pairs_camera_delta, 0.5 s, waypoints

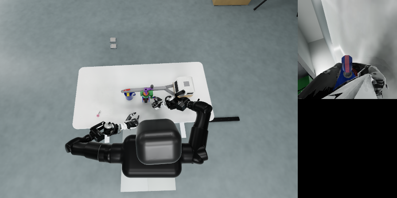R 48 -9 1245, -49 -60 63, -3 74 68, 19, tips -17 122 198, -18 161 214, -29 117 165, -49 121 160, -70 124 156. L -95 125 1157, 51 -79 33, 53 59 61, 36, tips 19 102 206, 21 169 209, 30 114 158, 51 119 153, 72 125 149. Camera 1207, 1 -35 -94

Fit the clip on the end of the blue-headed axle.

R: position x=-4 y=+1 z=+0 rotation rx=+0.1 ry=-0.2 rz=+0.1 grip=-19 thumb thumb_x=+0 thumb_y=-1 thumb_z=+0 index index_x=+0 index_y=+0 index_z=+0 | L: position x=-25 y=+0 z=-9 rotation rx=+10.8 ry=-12.7 rz=+13.0 grip=-1 thumb thumb_x=+0 thumb_y=+0 thumb_z=+0 index index_x=+0 index_y=+0 index_z=+0 middle middle_x=+0 middle_y=+0 middle_z=+0
